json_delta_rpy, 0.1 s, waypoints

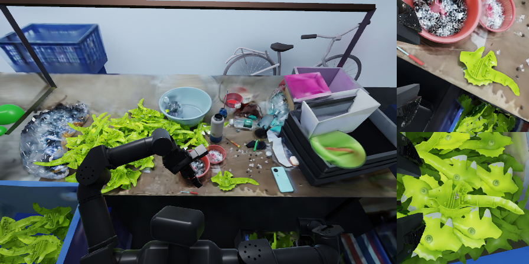R 123 -616 -264, -22 2 -97, 14 99 -1, 56. L 393 -53 173, 17 -36 -92, -89 -46 2, 59. Camera -126 -47 1074, 68 -1 -74, 0 -100 1

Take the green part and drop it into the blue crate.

{"right": {"position": {"x": 8.0, "y": 4.0, "z": 58.0}, "rotation": {"roll": 0.6, "pitch": -0.8, "yaw": -0.4}, "grip": 0.69}, "left": {"position": {"x": 0.2, "y": -0.2, "z": 0.5}, "rotation": {"roll": 0.3, "pitch": 0.2, "yaw": -0.2}}}
